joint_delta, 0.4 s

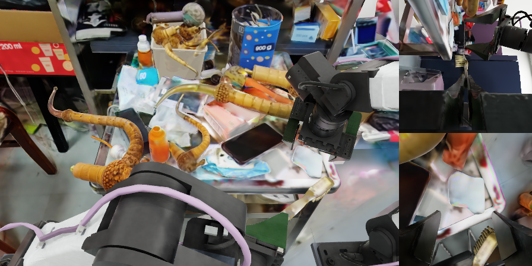R joints 27 73 41 -40 26 50, 230 -229 59, 43 -27 -86, -47 -88 4, 81. L joints -103 135 40 89 -80 -96, 72 -120 50, 92 -39 -1, 1 -1 100, 4. Camera -159 51 550, 67 -4 -74, -4 -100 2

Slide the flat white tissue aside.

R493482483511473483499 L500500500500500500496
